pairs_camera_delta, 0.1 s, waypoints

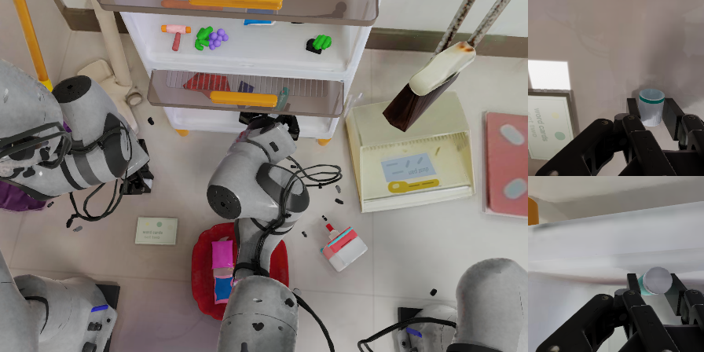R 35 -158 1000, 30 -60 74, -94 -34 11, 32. L -274 15 1008, 12 46 88, 8 -89 45, 31. Camera 973, 0 -33 -94

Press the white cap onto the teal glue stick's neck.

R: position x=+0 y=+0 z=+0 rotation rx=-0.2 ry=+0.3 rz=-0.5 grip=-32 | L: position x=-2 y=+0 z=+0 rotation rx=-0.1 ry=+0.1 rz=-0.2 grip=-31
